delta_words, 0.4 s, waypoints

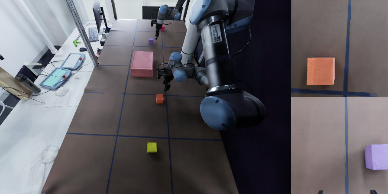R 132 788 1441, -16 99 2, 3 -1 100, 73. L 164 789 650, -12 99 0, -1 0 100, 78. Camera 921, 0 82 57, 100 0 0

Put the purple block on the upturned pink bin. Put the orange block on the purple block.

R left 19 down 9 away 102 tipnear 1 tipright 9 open 14 L right 5 down 5 near 56 ccw 1 tipright 6 open 9
